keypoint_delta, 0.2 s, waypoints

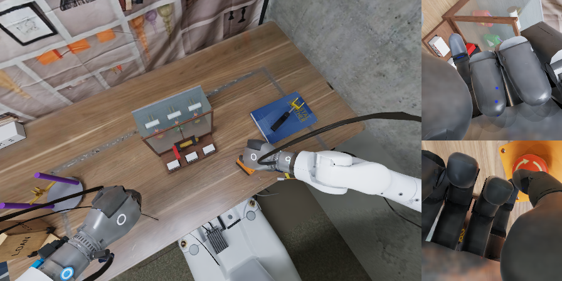R 153 671 170, 20 91 37, 88 0 -47, 0, tips -38 -155 231, -40 -161 231, -11 -127 172, 11 -127 167, 23 -134 139. L -232 517 22, -57 67 47, 64 0 77, 30, tips -72 145 220, -72 184 221, -32 148 128, -13 151 125, 2 166 111. Camera 776, 0 94 33, 100 0 0

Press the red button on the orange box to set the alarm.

R500500501499500499499500499t500500500i500499500 L484482486498498503494498495t501501500i501499500l500500500
